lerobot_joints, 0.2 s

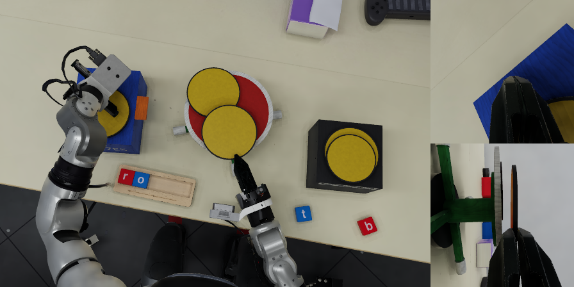R joints 1 -20 31 -24 -79 6 1, 285 -21 109, 86 50 4, -4 -2 100, 3. L joints -50 48 -15 8 9 61 -40, 421 274 113, 74 7 -67, -41 -75 -52, 0. Camera 134 -1 846, 24 4 -97, 16 -99 0
{"right_j1.pos": 1.2, "right_j2.pos": -20.0, "right_j3.pos": 31.2, "right_j4.pos": -24.1, "right_j5.pos": -78.7, "right_j6.pos": 5.5, "right_j7.pos": 1.4, "right_grip.pos": 4, "left_j1.pos": -49.9, "left_j2.pos": 47.6, "left_j3.pos": -15.0, "left_j4.pos": 7.8, "left_j5.pos": 9.3, "left_j6.pos": 61.1, "left_j7.pos": -39.7, "left_grip.pos": 0}

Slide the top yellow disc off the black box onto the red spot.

{"right_j1.pos": 2.0, "right_j2.pos": -20.1, "right_j3.pos": 31.6, "right_j4.pos": -23.5, "right_j5.pos": -79.0, "right_j6.pos": 5.4, "right_j7.pos": 0.1, "right_grip.pos": 0, "left_j1.pos": -49.9, "left_j2.pos": 47.6, "left_j3.pos": -15.0, "left_j4.pos": 7.8, "left_j5.pos": 9.3, "left_j6.pos": 61.1, "left_j7.pos": -39.7, "left_grip.pos": 0}
